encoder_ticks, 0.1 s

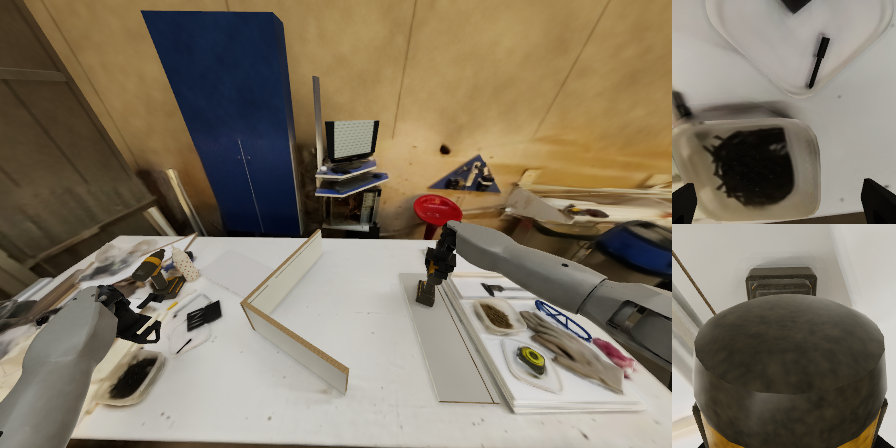R joints -66 -50 78 74 28 39 73, 682 -356 210, 6 -6 -100, 43 90 -3, 54. L joints 2 43 21 -77 -59 55 99, 443 692 154, 0 1 -100, -19 -98 -1, 89. Torso joints -125. Base. Camera 153 59 821, 82 0 -58, 0 -100 0
1303,1475,2932,2891,2369,2493,2883,54,2066,2538,2283,1173,1380,2668,3176,89,-125,0,0,2048

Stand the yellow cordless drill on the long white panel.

1299,1485,2930,2869,2373,2496,2876,25,2066,2538,2283,1173,1380,2668,3176,89,-125,0,0,2048
